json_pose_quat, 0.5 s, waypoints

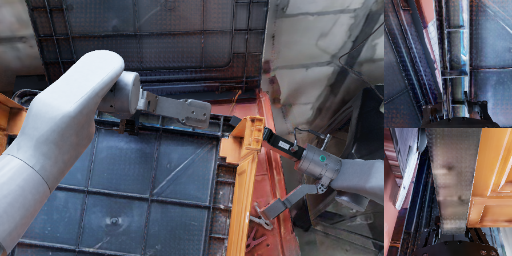R 512 -110 99, 65 75 12, -29 10 95, 35. L 577 74 124, 34 -16 -93, -85 37 -37, 35. Camera 131 88 914, 44 -12 -89, -26 -96 0
{"right": {"position": [0.512, -0.110, 0.099], "rotation": [0.360, 0.144, 0.647, 0.657], "gripper": 0.035}, "left": {"position": [0.577, 0.074, 0.124], "rotation": [0.097, -0.537, 0.822, -0.164], "gripper": 0.035}}

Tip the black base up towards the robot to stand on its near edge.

{"right": {"position": [0.512, -0.110, 0.102], "rotation": [0.360, 0.139, 0.644, 0.661], "gripper": 0.000}, "left": {"position": [0.577, 0.075, 0.126], "rotation": [0.100, -0.537, 0.820, -0.167], "gripper": 0.000}}
